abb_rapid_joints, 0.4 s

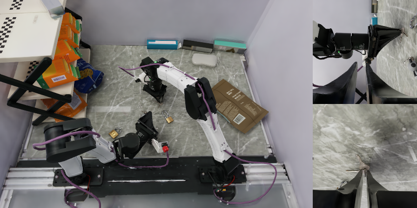R joints 36 140 120 -68 -1 -19, 376 -45 24, 3 6 -100, 82 -57 -1, 8. L joints -73 96 19 71 -33 86, 220 3 139, 77 -64 -7, -7 3 -100, 15. Camera -202 26 943, 51 -5 -86, -3 -100 4
T_ROB_R: MoveAbsJ [36.0,139.7,120.2,-67.5,-1.5,-19.5], vmax, fine, tool0;
T_ROB_R: g_MoveTo 8.2;
T_ROB_L: MoveAbsJ [-72.9,95.8,19.0,71.0,-32.7,86.4], vmax, fine, tool0;
T_ROB_L: g_MoveTo 14.5;

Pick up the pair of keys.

T_ROB_R: MoveAbsJ [35.7,138.2,125.2,-74.8,-1.7,-15.2], vmax, fine, tool0;
T_ROB_R: g_MoveTo 0.0;
T_ROB_L: MoveAbsJ [-72.9,95.8,19.0,70.8,-32.7,86.4], vmax, fine, tool0;
T_ROB_L: g_MoveTo 13.7;
